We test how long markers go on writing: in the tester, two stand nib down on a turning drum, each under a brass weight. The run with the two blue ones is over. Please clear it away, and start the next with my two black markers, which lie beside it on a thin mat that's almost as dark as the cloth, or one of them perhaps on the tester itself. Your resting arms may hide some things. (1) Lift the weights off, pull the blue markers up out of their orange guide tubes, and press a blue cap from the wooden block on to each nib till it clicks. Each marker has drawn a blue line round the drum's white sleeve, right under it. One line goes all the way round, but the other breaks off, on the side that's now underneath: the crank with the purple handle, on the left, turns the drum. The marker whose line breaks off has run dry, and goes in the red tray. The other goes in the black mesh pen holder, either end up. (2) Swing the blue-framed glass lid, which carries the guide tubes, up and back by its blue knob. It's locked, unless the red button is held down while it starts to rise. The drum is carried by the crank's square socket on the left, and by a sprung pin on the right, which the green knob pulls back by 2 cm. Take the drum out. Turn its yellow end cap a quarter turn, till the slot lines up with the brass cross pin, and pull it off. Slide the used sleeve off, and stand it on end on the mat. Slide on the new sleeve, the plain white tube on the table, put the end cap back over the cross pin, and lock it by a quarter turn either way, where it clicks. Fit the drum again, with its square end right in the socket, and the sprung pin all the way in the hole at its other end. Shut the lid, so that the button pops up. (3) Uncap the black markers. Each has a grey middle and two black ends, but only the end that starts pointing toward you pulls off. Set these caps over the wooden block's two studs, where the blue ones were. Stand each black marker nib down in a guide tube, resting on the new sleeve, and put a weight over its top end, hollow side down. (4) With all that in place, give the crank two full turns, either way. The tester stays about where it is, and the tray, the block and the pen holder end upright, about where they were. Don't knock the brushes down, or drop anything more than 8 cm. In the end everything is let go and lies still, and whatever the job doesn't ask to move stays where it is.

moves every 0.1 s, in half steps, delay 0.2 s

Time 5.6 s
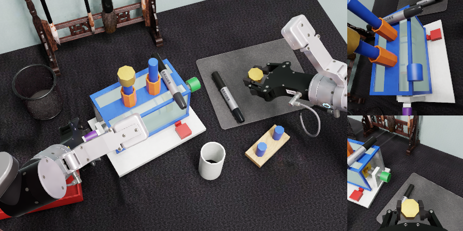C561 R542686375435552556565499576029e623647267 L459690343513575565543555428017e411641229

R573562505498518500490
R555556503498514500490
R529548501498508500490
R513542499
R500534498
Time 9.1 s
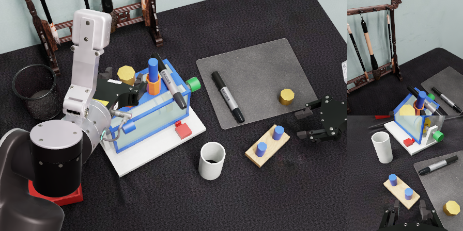C561 R562693351418557502503501600036e631634273 L479656357522552582597500474048e440661237

R500496502 L497504505
R500496502
R500496502
R500496502
hold
hold
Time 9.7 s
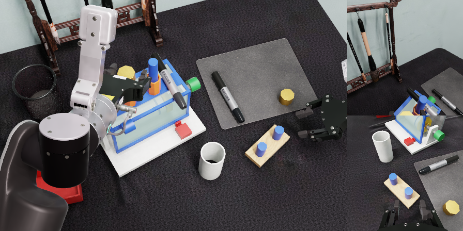C561 R563693351418557502503501600036e631632274 L480657359522553582597500474048e438659239

hold
L498504501500500500460
L496508501498502500460
L498506500498502500464
L498504500500500500472
L500504500500500500472
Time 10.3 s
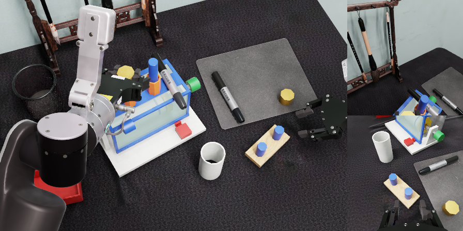C561 R562693351418557502503500600036e631632274 L479658360522553582597500474029e437659239

L500504498500500500472e492496500
L500482498
L500460498
L504442499
L507434497e496482528
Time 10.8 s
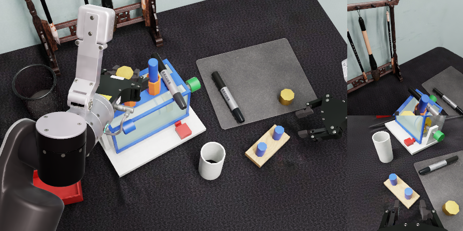C561 R562693351418557502503500600036e631632274 L479657359521554581597500474029e436658240

L513464478502498499490e493494503
L515494461
L535544432500496500490
L541572415500494498490
L547604414497496497490e479522405
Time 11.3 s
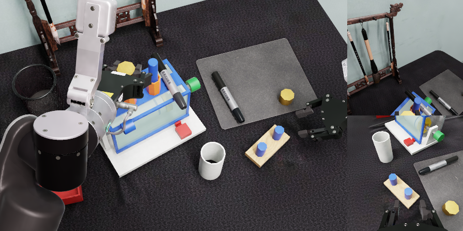C561 R562693351418557502503500600036e631632274 L481650354519553583597501477029e436658239

L539622423496496499490e462506407
L528634433498496501490
L530638435
L526630442496498499490
L522618450
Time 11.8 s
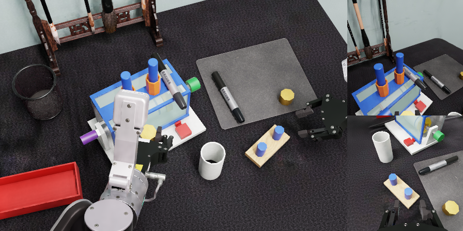C561 R562693351418557502503500600036e631632274 L489676337515552584598501482029e434663219

L517594461
L511578470496498499490
L506556485
L506544493
L502532499
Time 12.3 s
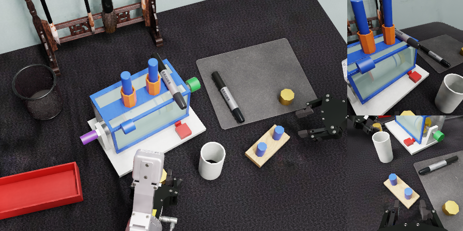C561 R562693351418557502503500600036e631632274 L493700327514553584599501483029e434664209

L502528499
L502516499
L504506499
hold
hold
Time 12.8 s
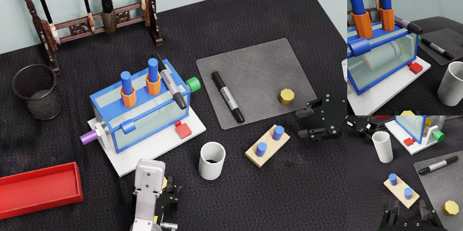C561 R562693351418557502503500600036e631633274 L493706327513553584599501484029e435664208

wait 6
R486516499 L500500500500500500514
R469532499 L500500500500500500514
R454544495 L500500500500500500513
R449546496
R457536498e485510513 L497482487
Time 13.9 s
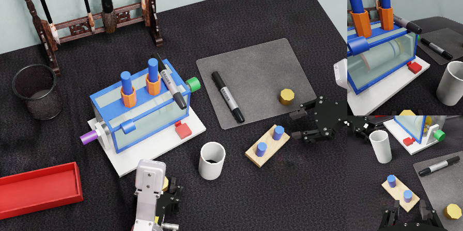C561 R559696351418557502503500600036e630634275 L494707327514553583599500484040e434664208

R470524497e491502512 L494464474
R488512499 L487444476508498500500
R496506499 L485432486515496499500
R499504498 L478414513531492499500
R499504498 L474398539546488498500
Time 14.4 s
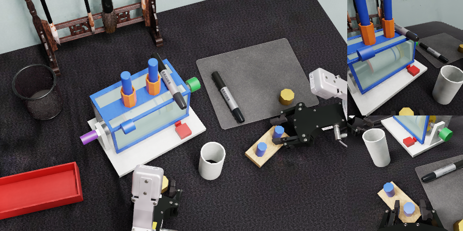C561 R551702351418557502503500600036e626637277 L493699323514551585599500484042e433663205

R499504498 L471392555554486498500
R499504498e505490503 L469390563558486497500
Re507488504 L462406573554488496500
R504502499 L458426581548488497500
L461448585537490500500
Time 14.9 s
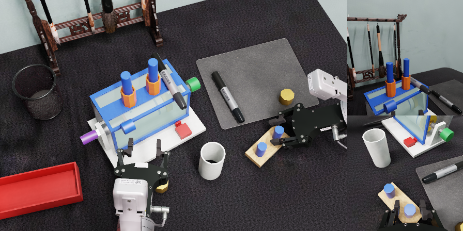C561 R551703351418557502503500600036e626637277 L486672335504509600600502495042e433663206

L470464585529492501500
L480474575516494500500
L491482566
L497484549
L496488536
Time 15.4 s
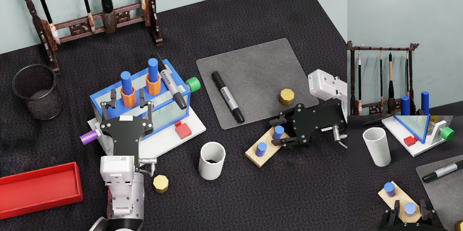C561 R551703351418557502503500600036e627636278 L479662353498484599600501502042e439666219

L496494518
Re505490503 L496496507
Re505490503 L498498501
L500496502
L500496502
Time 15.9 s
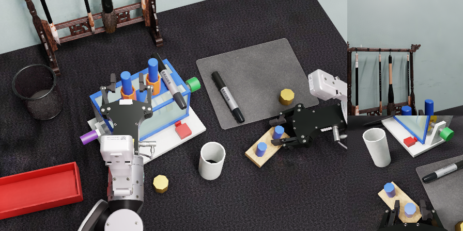C561 R551703351418557502503500600036e627635278 L479661359498483599600501503042e441666224

L500496502
hold
hold
hold
hold
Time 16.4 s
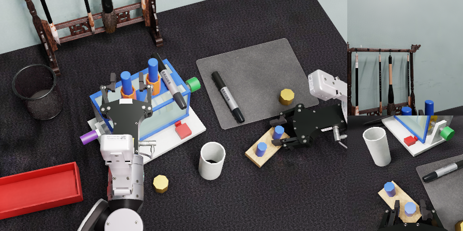C561 R551703351418557502502501600036e627635278 L479661359497483599600501503042e441666225

hold
R500500500502500500464 L500500500500500500460
R500500500502500500464 L500500500500500500460
R500500498500500500476 L500500500500500500471
R499500498500500500483 L500500500500500500484
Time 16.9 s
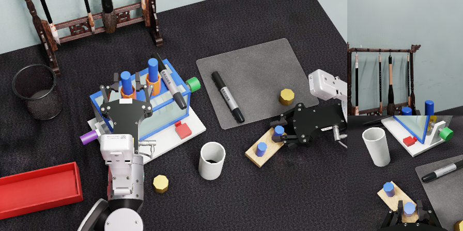C561 R551703351418557502503500600021e627634278 L479661359497483599600501503024e441666225

R499502498500500500483 L500500500500500500484
R500502498500500500483 L500500500500500500484
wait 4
R500480500 L500478500
R500458500 L500456500
R498442501497502503490 L500420500
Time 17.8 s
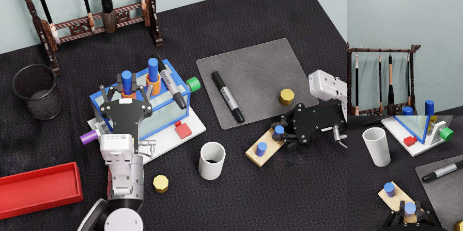C561 R551702351418557502503500600018e628634278 L479660359497484599600501503018e441665225

R496440499492506506490 L500400500
R484456496482514514490 L500396500
R475470494474520523490 L499408498
R465480492464526529490 L497436495502500492490
R457480492459530534490 L494456492502498482490
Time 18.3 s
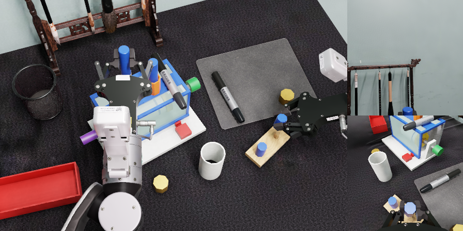C561 R549689351414550504510509599018e631631276 L479641360498484599600501503018e439664226

R455482489457530535490 L489494485498496465490
R456482487457530535490 L489520477497494450490
R458482488457532535490 L486540472498492440490
R456482486457530535490 L487546470497494436490
R457484484457530535490e500522463 L483548469497492436490
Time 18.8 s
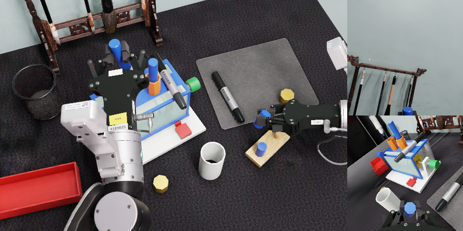C561 R539683350405525516527549583018e630636270 L477637356490486598596473506018e444667224

R456480486457530535490e497524460 L483546467497492436490
R457482484457530533490 L485548468497492434490
R454480485459530535490 L485546470497492436490
R455480483458530537490 L485544470498492438490
R454478485458530537490 L484540472499492442490
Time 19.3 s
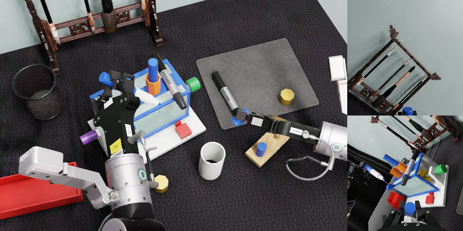C561 R529678349408506538525584549018e629643260 L473648349479498598564425512018e456671214

R456476487456530537490 L487536476497494452490e506500477
R456476487456532537490 L489528479497494460490e491498486
R456476487461530536490 L491516486500496475490
R456476486461528536490 L496512489500498482490
R463478489466526531490 L495506495500498492490
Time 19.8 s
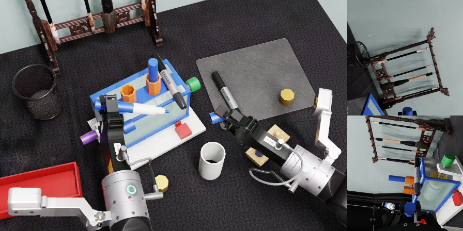C561 R518673347422498563504600509018e622653247 L470657344475510596525405516017e461672207

R465480490471520526490 L497502497e478498505
R457482492481514518490 Le471498510
R446482493489508512490
R450482494496502507490
R463480500
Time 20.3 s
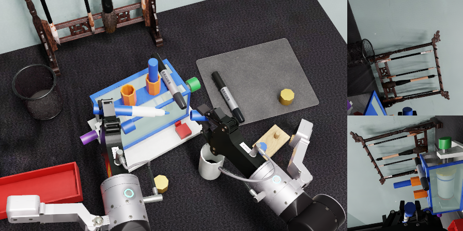C561 R510669345436501577482597485018e610661238 L469658342475511596520403516017e459671207

R481488502
R491494502 Le487498503
R497496503 Le487498503
R497496503
R497496503
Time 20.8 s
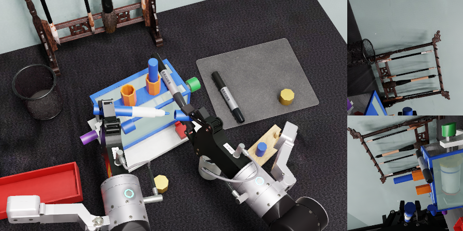C561 R504667344437500577480597484018e605664238 L469658342475511596520403516017e458671207

R497496503
R498496501
hold
hold
hold
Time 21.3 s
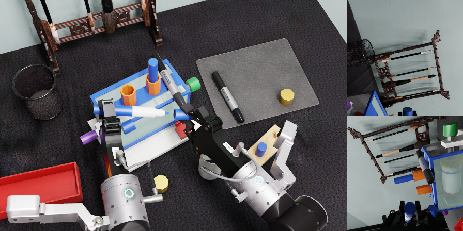C561 R504667345437499577480597484018e605664239 L469658342475511596520403516017e457671207

R494498501
R487498501
R487498501
R487498501
R488498499
R488498499
R488498499
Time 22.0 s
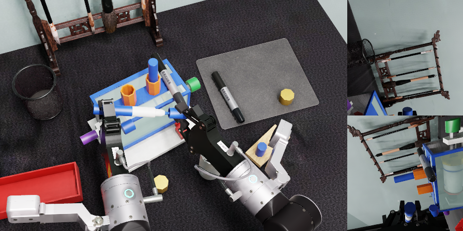C561 R501666345437499577480597485018e603665239 L469658342475511596520403516017e457671207

R486496499
R488496499
R488498499
R487498501
R488498499
